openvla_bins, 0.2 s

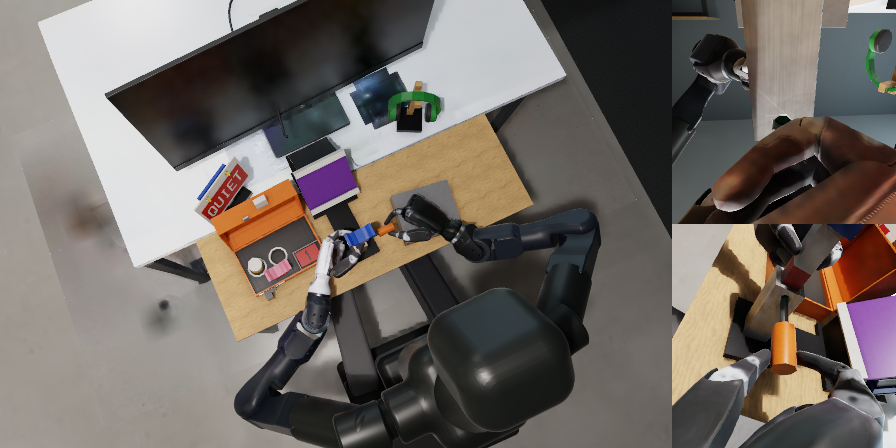R 130 10 1390, -88 26 39, -40 -85 -34, 20, tips 16 96 170, 16 134 185, 0 92 117, -19 97 120, -36 104 117. L 56 38 1339, 88 -47 -4, -45 -87 17, 18, tips -3 98 162, -2 137 174, 10 97 113, 24 100 112, 41 104 109. Camera 1456, 0 -20 -98

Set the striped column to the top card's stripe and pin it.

125 130 128 128 128 128 0 128 128 128 128 128 128 128 128 128 128 128 128 128 128 128 128 128 127 128 128 128 0 128 128 128 128 128 128 128 128 128 128 128 128 128 128 128
